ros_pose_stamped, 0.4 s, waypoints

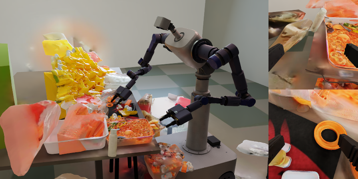R 495 -268 39, 77 24 -59, 30 -95 0, 73. L 379 420 164, 93 -2 -37, -2 -100 -1, 82. Camera 1009 1614 861, -32 -88 -34, -94 34 0
right_pose: {position: {x: 0.4954, y: -0.2680, z: 0.0392}, orientation: {x: -0.883, y: -0.134, z: -0.445, w: 0.070}}
right_gripper: {position: 0.0730}
left_pose: {position: {x: 0.3793, y: 0.4198, z: 0.1645}, orientation: {x: 0.826, y: -0.013, z: 0.563, w: 0.003}}
left_gripper: {position: 0.0820}

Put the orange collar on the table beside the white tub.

right_pose: {position: {x: 0.5348, y: -0.2924, z: 0.0339}, orientation: {x: -0.880, y: -0.153, z: -0.443, w: 0.080}}
right_gripper: {position: 0.0728}
left_pose: {position: {x: 0.3792, y: 0.4198, z: 0.1644}, orientation: {x: 0.826, y: -0.012, z: 0.563, w: 0.002}}
